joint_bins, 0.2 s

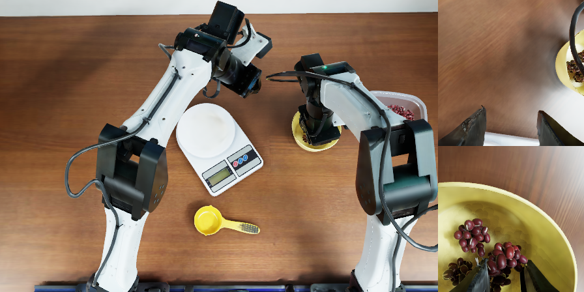R joints 12 123 89 -63 8 89, 372 -194 32, -9 -16 -98, -97 -23 13, 20. L joints -25 130 119 -55 22 12, 464 -27 139, 18 -49 -85, -66 -70 26, 42. Camera 29 35 908, 34 1 -94, 0 -100 -1

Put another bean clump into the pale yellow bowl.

128 128 129 127 128 128 50 128 128 128 128 128 128 112
